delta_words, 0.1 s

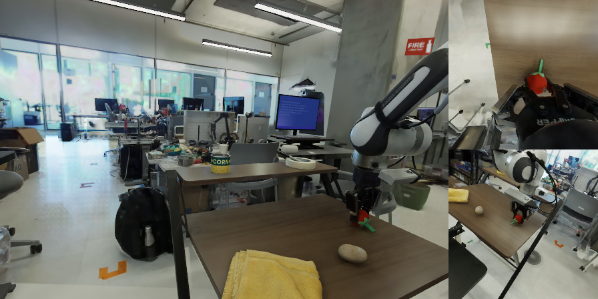R 445 312 640, 0 100 0, -89 0 -45, 49. Camera 335, 1 18 98, 100 -6 0

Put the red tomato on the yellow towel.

R left 1 up 3 near 1 tipnear 1 close 41
